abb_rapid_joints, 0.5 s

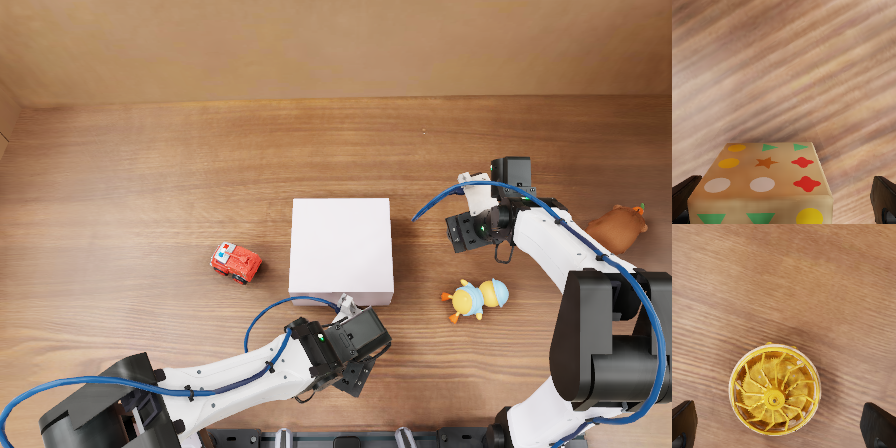R joints -2 104 62 -27 -6 -17, 389 -244 51, 35 9 -93, 28 -96 2, 79. L joints -61 90 44 -35 -5 -31, 147 19 35, 15 -10 -98, -48 -88 1, 82. Camera 29 6 850, 43 1 -91, -1 -100 -2
T_ROB_R: MoveAbsJ [-1.6,103.7,61.7,-27.4,-5.6,-17.3], vmax, fine, tool0;
T_ROB_R: g_MoveTo 78.9;
T_ROB_L: MoveAbsJ [-60.5,90.3,44.1,-34.9,-5.5,-31.1], vmax, fine, tool0;
T_ROB_L: g_MoveTo 81.7;

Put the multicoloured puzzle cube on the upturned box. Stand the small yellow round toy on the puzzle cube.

T_ROB_R: MoveAbsJ [-1.5,109.2,61.0,-21.6,-7.0,-18.2], vmax, fine, tool0;
T_ROB_R: g_MoveTo 80.3;
T_ROB_L: MoveAbsJ [-59.8,90.3,41.9,-34.2,-5.2,-30.6], vmax, fine, tool0;
T_ROB_L: g_MoveTo 40.1;
